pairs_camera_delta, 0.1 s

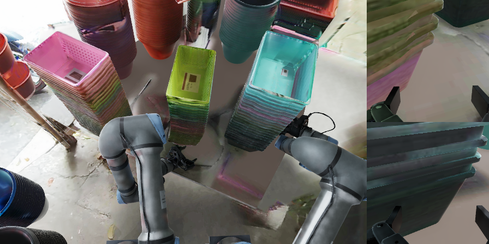R 517 -13 1258, -64 -42 64, 73 -59 33, 88. L 41 173 1221, 67 -23 70, 62 69 -37, 87. Camera 1188, 2 -47 -88

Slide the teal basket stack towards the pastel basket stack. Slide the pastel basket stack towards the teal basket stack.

R: position x=-7 y=-6 z=-3 rotation rx=+0.0 ry=-0.8 rz=-0.9 | L: position x=+0 y=-4 z=-4 rotation rx=+0.3 ry=+0.0 rz=-0.1 grip=+1
